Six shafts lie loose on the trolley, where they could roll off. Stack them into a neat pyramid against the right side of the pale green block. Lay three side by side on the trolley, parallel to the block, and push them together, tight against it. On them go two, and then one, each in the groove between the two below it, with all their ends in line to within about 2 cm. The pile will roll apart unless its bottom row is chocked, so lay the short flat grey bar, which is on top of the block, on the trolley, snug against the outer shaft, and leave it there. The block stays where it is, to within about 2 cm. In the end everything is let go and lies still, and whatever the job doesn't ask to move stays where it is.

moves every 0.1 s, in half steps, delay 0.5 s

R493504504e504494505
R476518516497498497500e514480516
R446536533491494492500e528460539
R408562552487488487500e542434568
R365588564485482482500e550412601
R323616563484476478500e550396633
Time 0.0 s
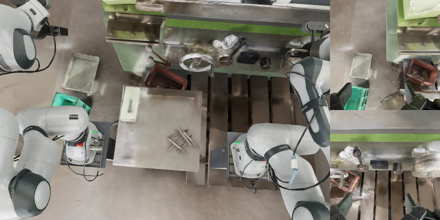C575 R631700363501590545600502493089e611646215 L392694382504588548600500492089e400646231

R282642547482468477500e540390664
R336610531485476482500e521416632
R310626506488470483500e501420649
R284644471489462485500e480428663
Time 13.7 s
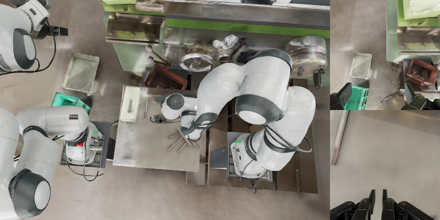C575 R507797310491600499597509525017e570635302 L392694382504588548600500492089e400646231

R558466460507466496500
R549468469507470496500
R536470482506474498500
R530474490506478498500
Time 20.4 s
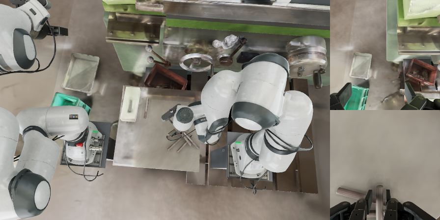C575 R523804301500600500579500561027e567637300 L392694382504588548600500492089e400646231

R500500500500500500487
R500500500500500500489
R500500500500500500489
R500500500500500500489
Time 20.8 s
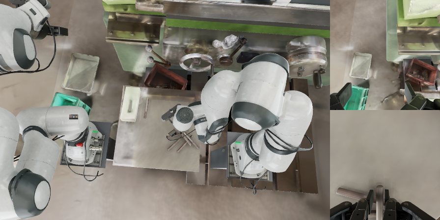C575 R523804301500600500579500561013e567637300 L392694382504588548600500492089e400646231

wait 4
R500472500
R500444500
R481424525501514504490
R470410556502524506490
R466426581504532505490
R464450588504536505490
R468472576501532504490
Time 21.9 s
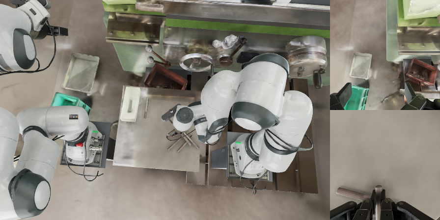C575 R522804300500600499580501561012e568636300 L392694382504588548600500492089e400646231

R460488570499534504490
R454496570497538505490
R454500564497536505490
R449504569496538506490
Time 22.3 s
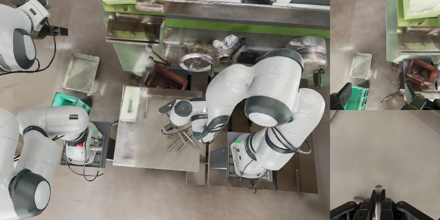C575 R515794309494600500588505548012e574633302 L392694382504588548600500492089e400646231

R446506573494540506490
R449504568494536506490
R446504571492538509490
R442506572492538509490
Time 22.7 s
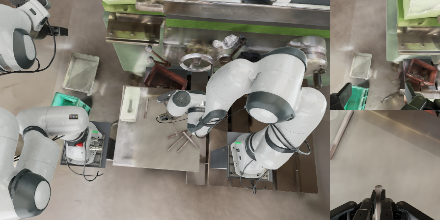C575 R509792319490599502594509533012e575633304 L392694382504588548600500492089e400646231

R446504566492536509490
R439512564492536509490
R439518563492534509490
R442522555492530509490
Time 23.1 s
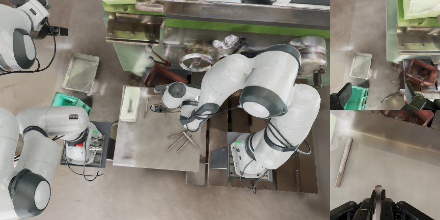C575 R501793329486599503598513516012e573636308 L392694382504588548600500492089e400646231

R448532540494522506490
R458538525493514504490
R465540514494510502490
R469534508496506501490
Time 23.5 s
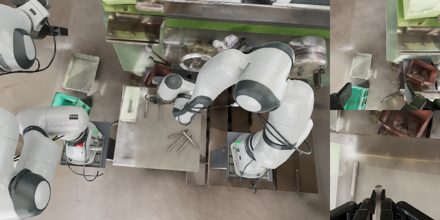C575 R494793339482598504598518498012e571640313 L392694382504588548600500492089e400646231

R474530504496506501490
R480522502
R484520503
R487516504
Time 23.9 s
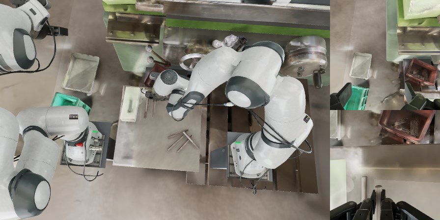C575 R488798344480598503598520490012e567646317 L392694382504588548600500492089e400646231

R489512504
R489510504
R490508501
R490508501
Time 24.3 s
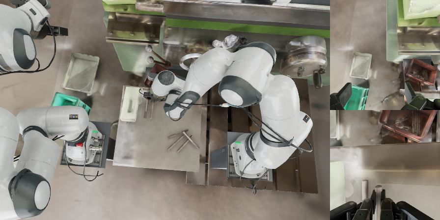C575 R486803344480598502597520489012e564650319 L392694382504588548600500492089e400646231

R492504501
R492502503
R492498503
R494496502
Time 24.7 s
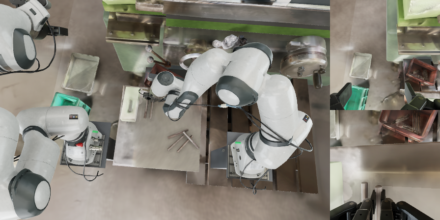C575 R485805344480598502597520489012e563652319 L392694382504588548600500492089e400646231

R494496502
R494496502
R496496501
hold
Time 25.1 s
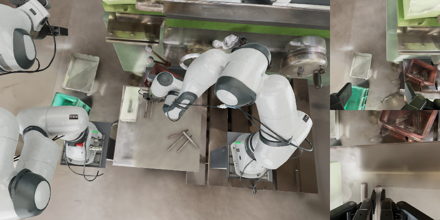C575 R485806344480598502597520489012e562653319 L392694382504588548600500492089e400646231

hold
hold
hold
hold
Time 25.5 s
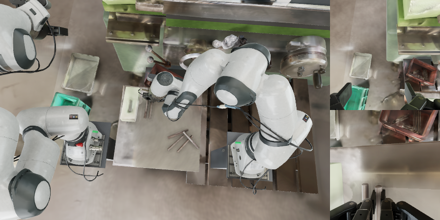C575 R484806345480598502597520487012e562653319 L392694382504588548600500492089e400646231

R502500499502498499514
R502500499502498499505
R502500499500498500505
hold
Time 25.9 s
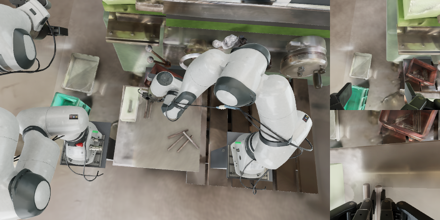C575 R484806345480598502597521487012e562653319 L392694382504588548600500492089e400646231

hold
hold
hold
hold
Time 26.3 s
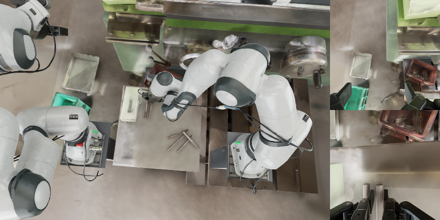C575 R484806344480598502597520488016e562653319 L392694382504588548600500492089e400646231

hold
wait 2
R507472496
R515446493
R542430467501490496500
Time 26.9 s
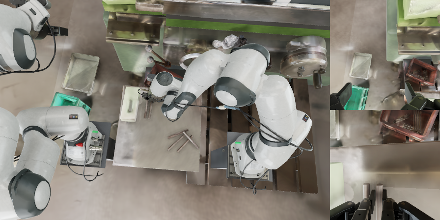C575 R484806345480598502597520488016e562653319 L392694382504588548600500492089e400646231

R573424442503480491500
R603440409504468482500
R620454386505460477500
R630468377505454477500
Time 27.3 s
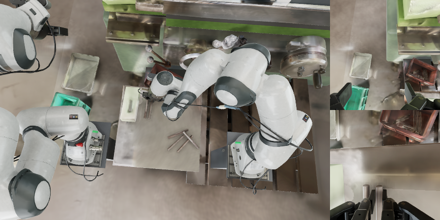C575 R484804345479598502597521488016e563651318 L392694382504588548600500492089e400646231

R631474374505452477500
R630476377505452477500
R627474382505452477500
R626474384505450477500
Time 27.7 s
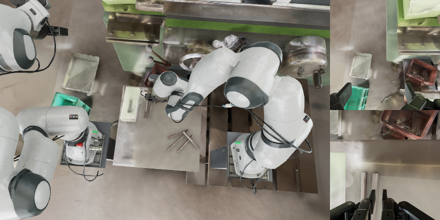C575 R492797337482598501598518500016e568643314 L392694382504588548600500492089e400646231

R625472387505450477500
R623472390503450478500
R622472392504450480500
R619472395502450480500
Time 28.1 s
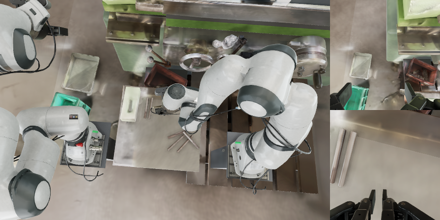C575 R509796319492600499597508523016e573635306 L392694382504588548600500492089e400646231

R620472399502452480500
R606474419501458485500
R591476436502464487500
R562480471506476492500
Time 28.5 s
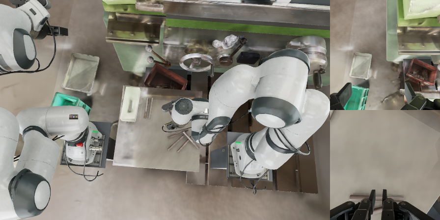C575 R525794300502600497589500546016e578629298 L392694382504588548600500492089e400646231

R536484494506488494500
R518488509506494498500
R508490512
R504492511
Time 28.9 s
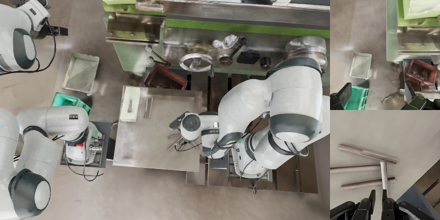C575 R538792285510599495577495563016e583626291 L392694382504588548600500492089e400646231

R503492509
R503494508
R501494504
R501496502
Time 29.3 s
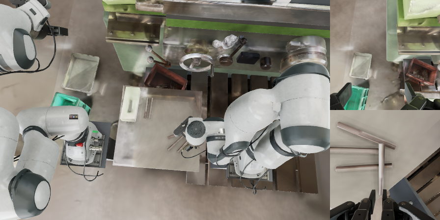C575 R544791282512599497572493569016e587623285 L392694382504588548600500492089e400646231

hold
hold
hold
hold
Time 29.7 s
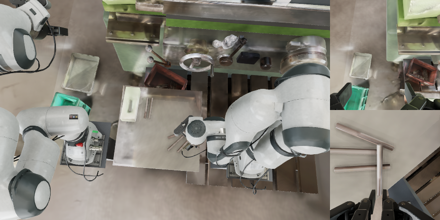C575 R544790283513599498572492569016e587623285 L392694382504588548600500492089e400646231

hold
R492508507504502507510
R484516514509502514510
R472526524513502527507
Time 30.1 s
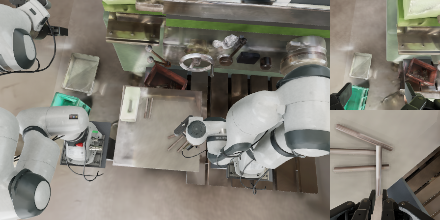C575 R544790283513599499572492569016e588623284 L392694382504588548600500492089e400646231

R463538523514502535500
R463550516512502536500e395552552
R463558514509502533500e386560550
R468562517508502529500e387560548
R478568518503502522500e387564548
R487572519499502517500e394564548
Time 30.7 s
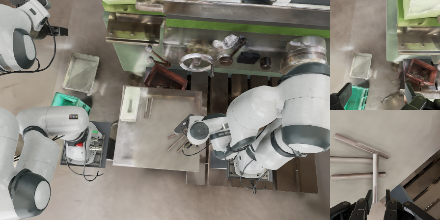C575 R542790288505600506572492569027e587624286 L392694382504588548600500492089e400646231

R494572515495502510500e403560545
R499562509493502504500e420552537
R500556500491502499500
R504548492492502496500
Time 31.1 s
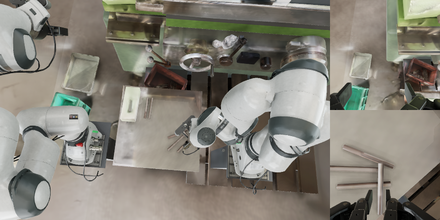C575 R538792289494599513572495569027e581626290 L392694382504588548600500492089e400646231

R508540491494500496500
R510534491494500496500
R511530488495498497500
R511528488495498497500
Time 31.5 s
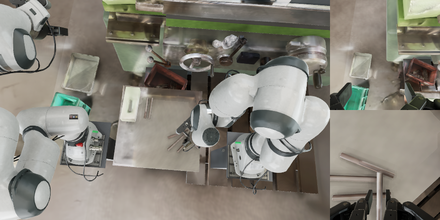C575 R536798292488598514573499568027e574631294 L392694382504588548600500492089e400646231

R511526488495500497500
R511524490494500496500
R514522491494500496500
R514520491494500496500
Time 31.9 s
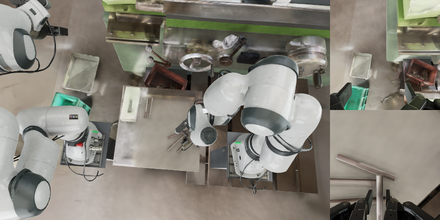C575 R535801292488598513573499568027e570633296 L392694382504588548600500492089e400646231

R516518491494500496500
R516518491494500496500
R514516491494500496500
R508514493
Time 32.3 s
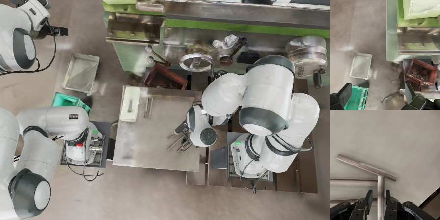C575 R535802292488598514573499568027e569634296 L392694382504588548600500492089e400646231

R505508496
hold
R503500497
R503500497
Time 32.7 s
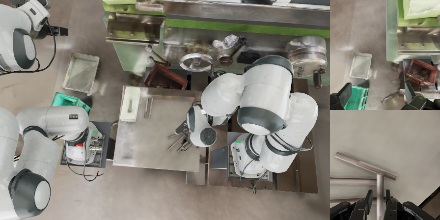C575 R536803291489599513573499568027e568635297 L392694382504588548600500492089e400646231

R503500497
R503500497
R503500497
R503500497
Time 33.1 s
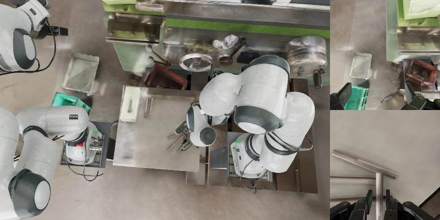C575 R536804291490599512573500568027e567636298 L392694382504588548600500492089e400646231

hold
hold
R503500497500498500473
R503500497500498500473
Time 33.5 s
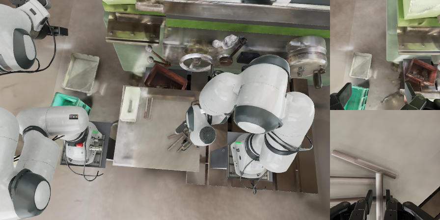C575 R536804291490599511573500568027e567636298 L392694382504588548600500492089e400646231

R503500497500498500477
R501500497500500500487
R501500497500500500488
R501500497500500500488
hold
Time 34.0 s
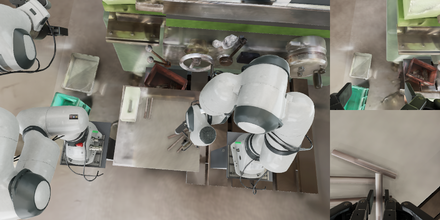C575 R536804291490599511573500568013e567636298 L392694382504588548600500492089e400646231

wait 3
R501472497
R499444498
R478426524499514503490
R452408554499524509490
R421420592497540516490
R404438616494550519490
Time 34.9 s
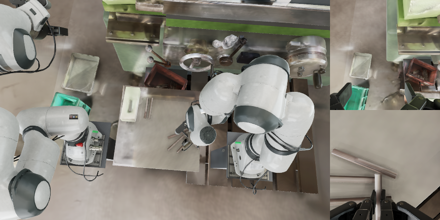C575 R537804291490599511573500568012e567635297 L392694382504588548600500492089e400646231

R397460629491556518490
R395478634489558516490
R391488635486558515490
R390498633484558516490
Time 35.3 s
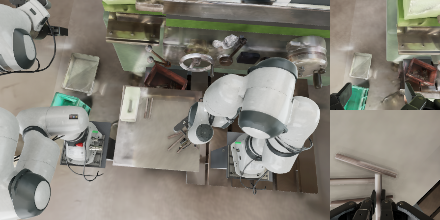C575 R532798294492599509580502560012e571633295 L392694382504588548600500492089e400646231

R388504632484560514490
R388508634484560509490
R395520621485552507490
R398530605487546504490
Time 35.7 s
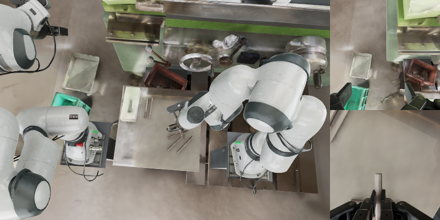C575 R517793311486599507594511532012e575632300 L392694382504588548600500492089e400646231

R418548576491530503490
R432560550494518500490
R455560530495510497490
R470552523499506496490
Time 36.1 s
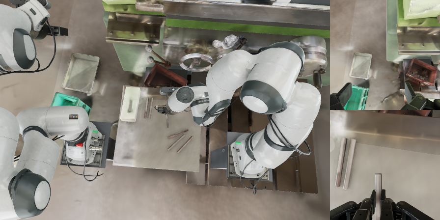C575 R502793328480598504598520501012e574638312 L392694382504588548600500492089e400646231

R481534525501504497490e469530502
R488518527503504497490
R489506529504504499490
R490500528
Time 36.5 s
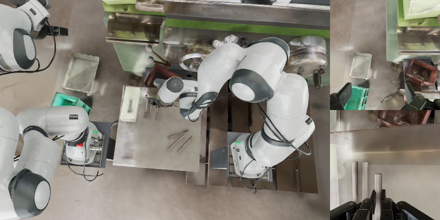C575 R492800334478598501597522489012e570646320 L392694382504588548600500492089e400646231

R493496530
R497496528
R496496527
R498496526
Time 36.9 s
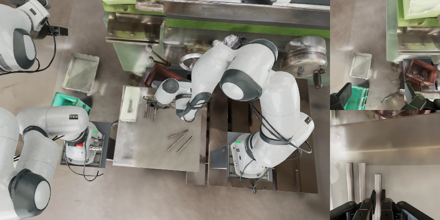C575 R490806334480598500597520488012e566651323 L392694382504588548600500492089e400646231

R498496526
R497496522
R499496515
R498496507
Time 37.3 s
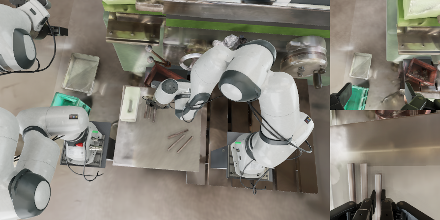C575 R489806334479598500597520488012e566652322 L392694382504588548600500492089e400646231

hold
hold
hold
hold
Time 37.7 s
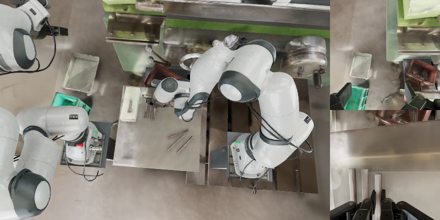C575 R489806337479598502597521487012e565652322 L392694382504588548600500492089e400646231

hold
R502498499502500499514
R502498499502500499505
R502498499500500500505
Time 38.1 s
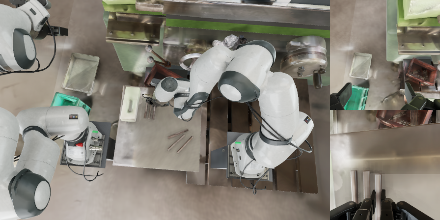C575 R489806338479598502597521487012e565652322 L392694382504588548600500492089e400646231

hold
R504498501
R504498501
R504498501
R504498501
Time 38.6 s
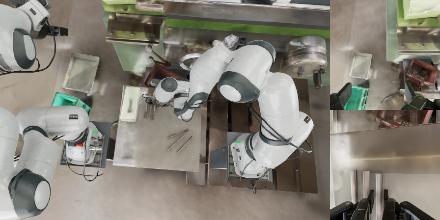C575 R489806337479598502597521488017e565652322 L392694382504588548600500492089e400646231

R504498501
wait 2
R509472495
R515446493
R505418490504478492500
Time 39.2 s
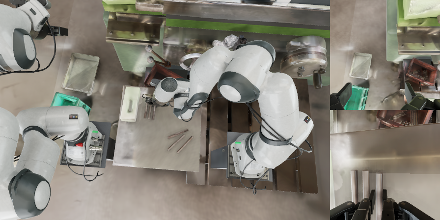C575 R489806338479598502597521488017e565652322 L392694382504588548600500492089e400646231

R496400489508456485500
R479404488512434479500
R465412489511420477500
R453428490509412476500
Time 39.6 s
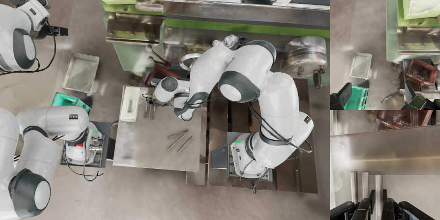C575 R489804338478598502597522487017e567650322 L392694382504588548600500492089e400646231

R442440492506410475500
R437450494503408478500
R433460495500408481500
R432474493497408486500
